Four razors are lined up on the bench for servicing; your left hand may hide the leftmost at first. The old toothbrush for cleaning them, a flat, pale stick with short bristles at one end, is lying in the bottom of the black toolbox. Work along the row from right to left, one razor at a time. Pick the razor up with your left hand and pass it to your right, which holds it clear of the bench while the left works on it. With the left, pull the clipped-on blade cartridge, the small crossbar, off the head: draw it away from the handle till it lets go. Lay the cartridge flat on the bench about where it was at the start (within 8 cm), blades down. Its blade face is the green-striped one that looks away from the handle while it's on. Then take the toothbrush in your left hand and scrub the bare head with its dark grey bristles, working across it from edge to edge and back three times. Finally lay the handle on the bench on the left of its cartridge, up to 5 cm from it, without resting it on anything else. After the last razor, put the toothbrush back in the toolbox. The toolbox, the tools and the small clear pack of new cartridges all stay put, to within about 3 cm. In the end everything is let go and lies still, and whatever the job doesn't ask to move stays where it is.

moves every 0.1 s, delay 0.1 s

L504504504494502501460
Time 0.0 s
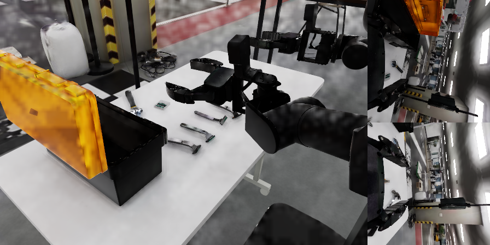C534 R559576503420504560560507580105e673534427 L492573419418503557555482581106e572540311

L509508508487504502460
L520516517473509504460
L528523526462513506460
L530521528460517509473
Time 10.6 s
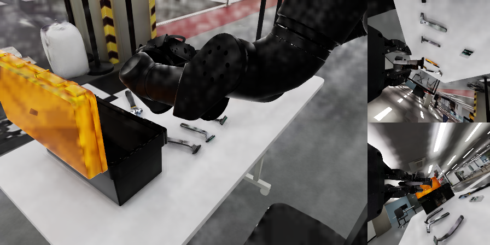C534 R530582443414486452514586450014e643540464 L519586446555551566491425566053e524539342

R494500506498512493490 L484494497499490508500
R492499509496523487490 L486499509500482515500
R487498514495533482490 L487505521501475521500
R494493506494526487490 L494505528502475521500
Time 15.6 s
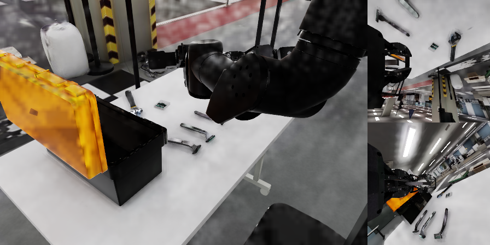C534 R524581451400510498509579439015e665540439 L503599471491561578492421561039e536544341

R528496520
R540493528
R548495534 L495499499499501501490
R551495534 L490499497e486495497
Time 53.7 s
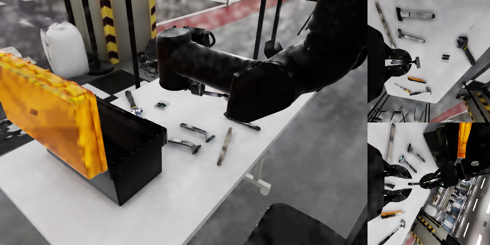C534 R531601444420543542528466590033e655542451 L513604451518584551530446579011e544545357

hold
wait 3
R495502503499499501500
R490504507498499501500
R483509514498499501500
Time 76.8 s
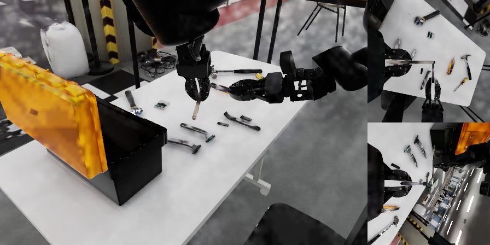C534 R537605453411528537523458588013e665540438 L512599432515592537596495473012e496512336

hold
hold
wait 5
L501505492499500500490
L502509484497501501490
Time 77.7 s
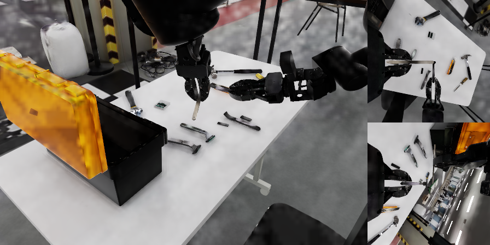C534 R537605453411528537523458588013e665540438 L512599431516592537596495473012e496511335

R499504494496503499490 L506520465493502504490
R498508488491505498490 L510527451490502506490
R497518474481512495490 L513533441488503505490
R496528463472517493490 L513533440487503505490
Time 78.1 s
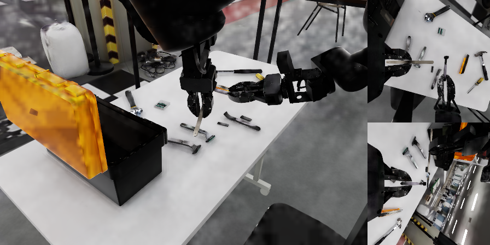C534 R536608450415534540528466590013e663540434 L514607416510596527596498471012e497512330

R494530461472516494490 L511534445488502506490
R496533468476514494490e478506479 L512535452490503505490
R500535481486509495490e480507498 L509536468494502502490
R498531490495503498490 L505536482496501501490
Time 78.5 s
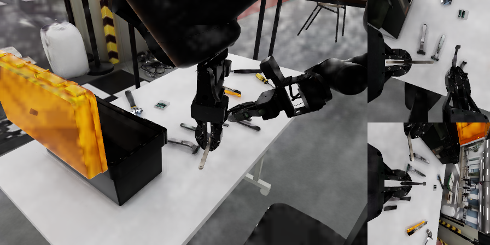C534 R534620437427555541546496588013e656543421 L517620397504599513595501468012e500515326

R500526497 L502528493
R502521498e489505513 L504521497
R502513500e493505518 L501513498
R501507501 L502508498
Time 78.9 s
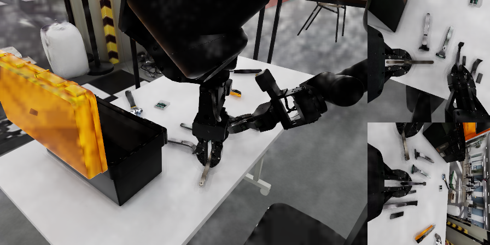C534 R533629435429557541549499587013e650545423 L518630394503599510595501468012e502518327

R501504500500499499514 L501504499500500500517
R502504500500500499512 L502503500500500499517
R502503500500500499509e498501511 L501502499500500500514
R502503500e499501511 L500501499500500500506
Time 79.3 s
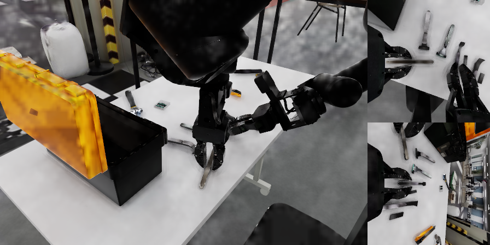C534 R533630435429557540549499587021e649545425 L518632394503599511595500468024e503519328

R501502501
R502502500
R503503499
R502502499
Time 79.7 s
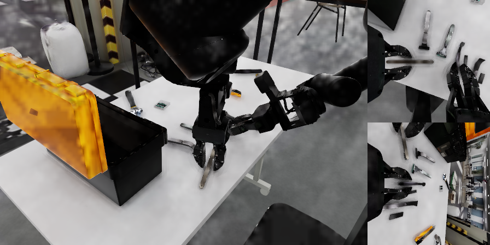C534 R533630435429557540548498588023e649546427 L518632394503599511595500468027e503519328

hold
hold
hold
hold
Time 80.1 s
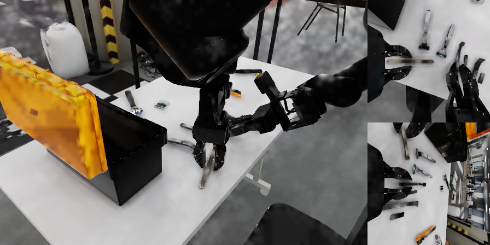C534 R534630435429558540548498588023e649546428 L518632393503599511595500468027e502518327

R503494500 L500495499
R505488499 L500489499
R507476499493502503511 L499480504500505501500
R509467500487504506511e527492515 L496473510500510501500
R508463510477509511508e531489517 L495478521500525502500
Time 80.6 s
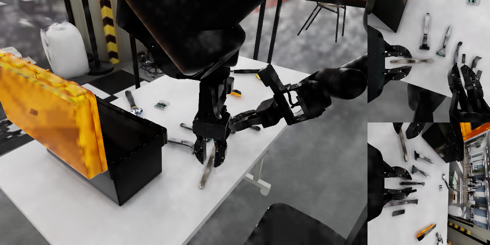C534 R536624435429559538550505586028e655544429 L518626394504599510593500463027e500516329

R506463515469511514500 L493485529499538503500
R506463521466513515500 L495491534498546502500
R506464524466514515500 L490495535498549503500
R507464524466514515500 L486497534499549503500e490472545
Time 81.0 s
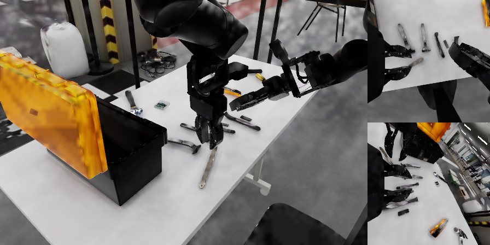C534 R538610440422559522557552563033e667539435 L518621406507600506559500419027e493506343

R507465524466514515500 L486497534499549502500e496478542
R507465525466514515500 L487498535499548501500
R507465525466514515500 L486497537499548501500
R507467523468513514500 L486497536499545500500
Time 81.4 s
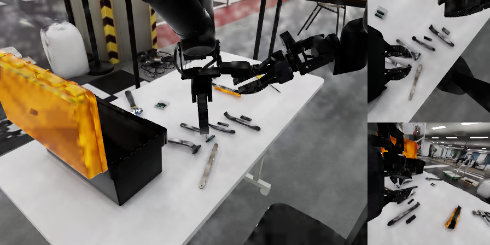C534 R540596448413549509550586513033e676533437 L515620421509600499489500401027e491497362

R507468522469512513500 L487497534500543499500
R505477517478509509500 L489498526500530500500
R504485512487506506500 L492498517500517501500e512508518
R502492504494502503500 L497500508500508500500e505508504
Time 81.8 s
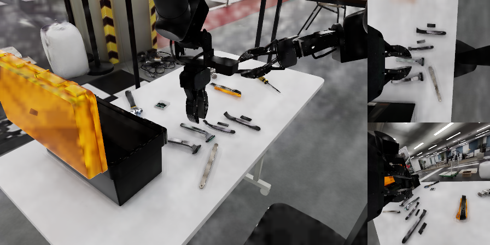C534 R543585455407537506534589471033e681529438 L511619432508599494439500420027e497494379

R501497502 L502500504
R500498501 L502500503
L502499503
Re500501495 L502499502
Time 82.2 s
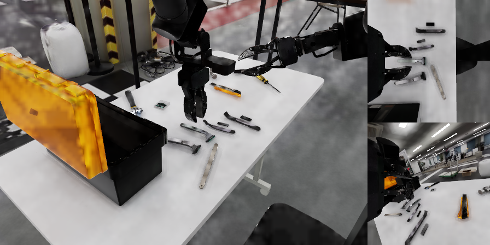C534 R543584456407536506533589468033e681528438 L510619433508599493436500423027e498496380

Re500501495 L502500502
L502500502
L502500501
hold
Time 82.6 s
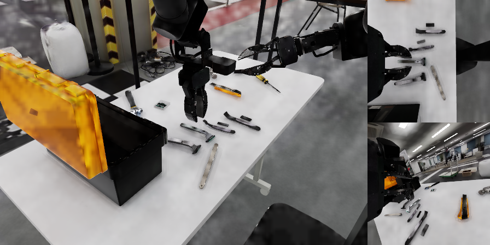C534 R543584456407536505532589468033e681528437 L511619433508599493436500423027e498497380

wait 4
L500505500
L500511500
L502521499
L503528497
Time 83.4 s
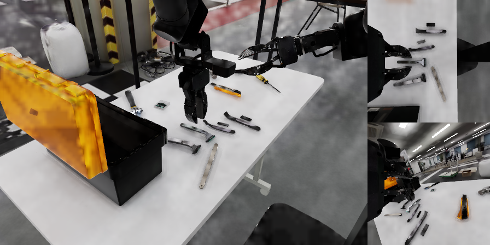C534 R543584456407536506532589468033e681528437 L511622434508599494437501423028e500499380

L503525496e512524500
L501519496e510521497
L502512499
L501507500
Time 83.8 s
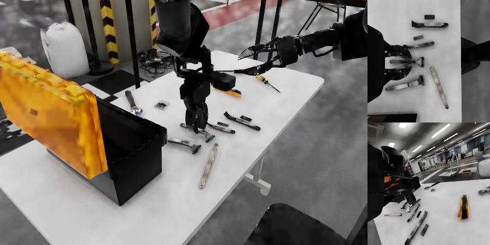C534 R543584456407536505532589468033e681528437 L512630432508599493436500423028e504506381

L502502501500501500472
L501501500500501500472
L500501500500501500482e500505496
L500500500500501500488e500505496
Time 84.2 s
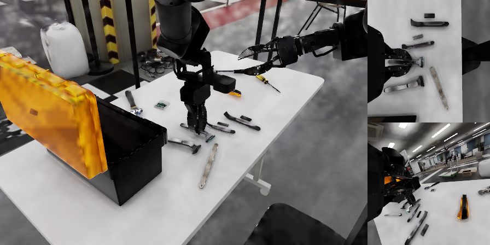C534 R543584456407536505532589468033e681528437 L512631433508599493436500423013e505508381

L500500500500499499488
L500500500500500500488
hold
hold
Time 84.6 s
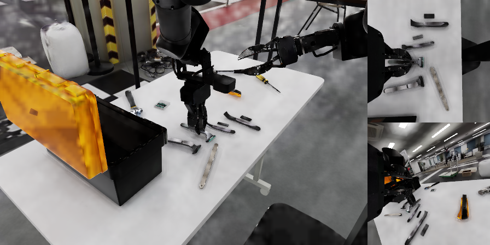C534 R543584456407536505532589468033e681528437 L512632433508599493436500423013e505509381

hold
hold
hold
hold
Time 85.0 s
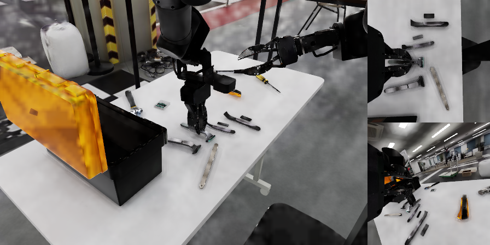C534 R543584456407536505532589468033e681528437 L512631433508599493435500424013e505508381

L500493499
L500486499
L500473503501493498490
L501465505502486497490
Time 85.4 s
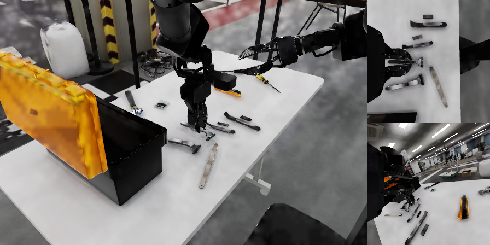C534 R543584456407536505532589468033e681528437 L512628432508599493437500422013e502507377

L501469508502470495490e481497462
L505476509502457492490e486507456
L508482508503451489490
L508483508503450489490
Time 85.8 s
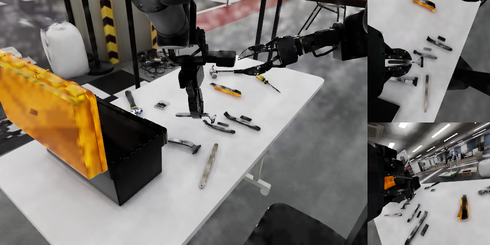C534 R543584456407536505532589468033e681528437 L512617435518598502482505402013e496506363

L508483509502450488490
L509483509501450486490
L508482510498452481490
L507482509497455476490e513523481
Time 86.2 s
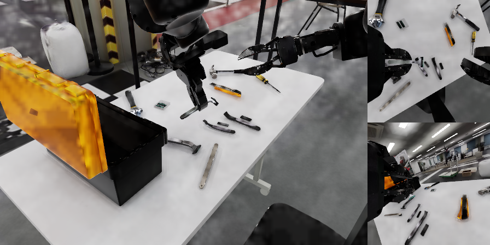C534 R543584456407536505532589468033e681528437 L514610438528594520556501417013e496511350

L503481511497455474490e516525482
L504482510496454471490
L502482511496455471490
L501482511496455471490
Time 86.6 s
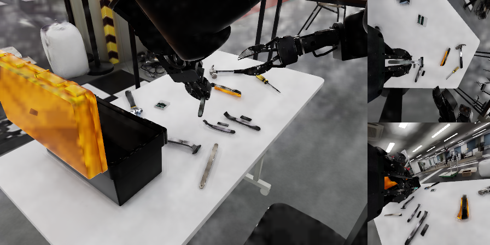C534 R543584456407536505532589468033e681528437 L517603442543581540589467469013e502520343

R498500497497498503500 L503482510494457469490
R497499495495495506500 L503482509493459467490
R494499493491489512500 L502481510492464463490
R490498490487485517500 L502482508491467458490
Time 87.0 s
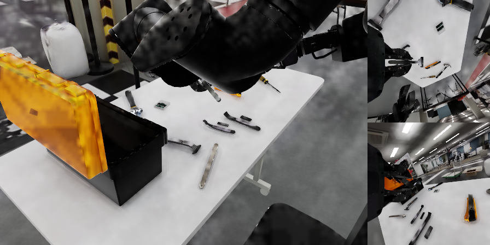C534 R542582453404528497527589463033e679529441 L518595446547565560566429525013e514532340

R490501491486483518500 L500482510491469458490
R489500490485483518500 L502483509491471459490
R491502495490488513500 L502489505494479470490
R492502499495493508500 L502495503496486480490
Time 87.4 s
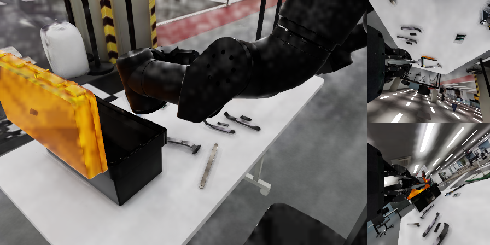C534 R539581448404499472514585450033e667535455 L519587450550545574503414551013e525539344

R495501499497497503500 L502499501498494491490e504502492
R497501501 L502499501e498499495
hold
L501498501
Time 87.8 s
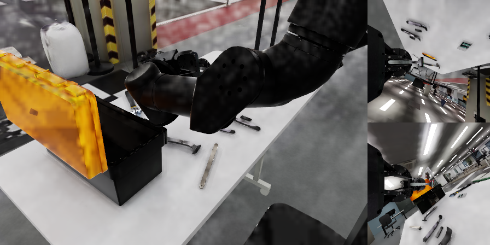C534 R537581447406494468512584447033e660537458 L519587450548541577487416553013e528541342

L501498501
L501498501
hold
hold
